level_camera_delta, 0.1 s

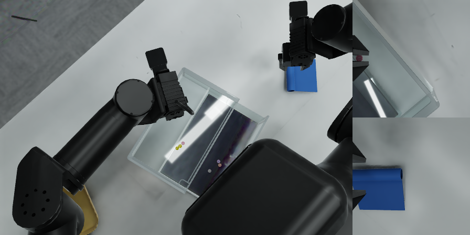R 357 942 314, 25 97 -1, 97 -25 -3, 40. L -14 895 168, 1 100 0, 95 -1 30, 9. Camera 1030, 0 99 16, 100 0 0

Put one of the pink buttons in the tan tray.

R500500500500500500499 L482500485499504501491
